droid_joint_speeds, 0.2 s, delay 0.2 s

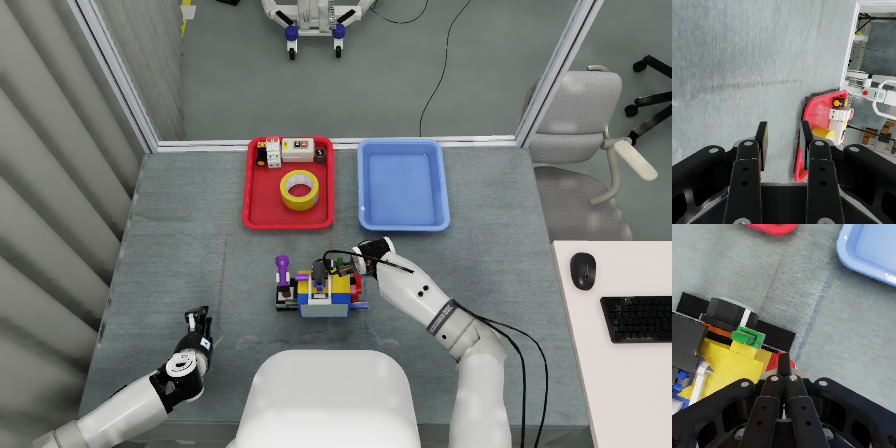R joints -58 -12 62 -71 33 27 71, 512 -74 164, 33 13 -94, 37 -93 -1, 0. L joints -14 55 -50 -118 76 5 55, 389 277 152, 82 6 -57, 56 13 82, 29. Camera -14 -23 1292, 49 0 -87, 1 -100 0

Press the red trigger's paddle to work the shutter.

[0.00, 0.00, 0.00, 0.00, 0.00, 0.01, 0.00, 1.00, 0.45, 0.36, 0.08, 0.24, -0.31, -0.76, -0.06, 0.68]
